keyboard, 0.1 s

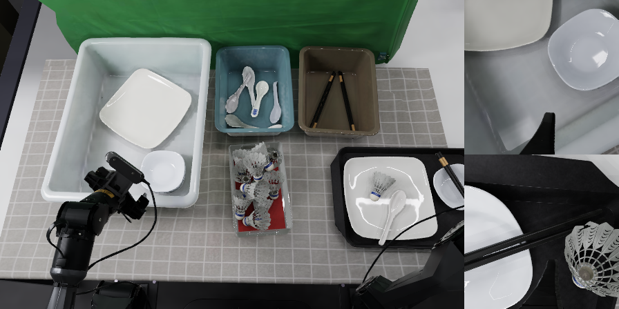R 597 924 196, 8 99 -15, 6 -16 -99, 66. L -277 798 257, 5 84 53, 78 30 -54, 78. Camera 1016, -4 92 39, 100 4 0

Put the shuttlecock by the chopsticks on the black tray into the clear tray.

R> d1 f2
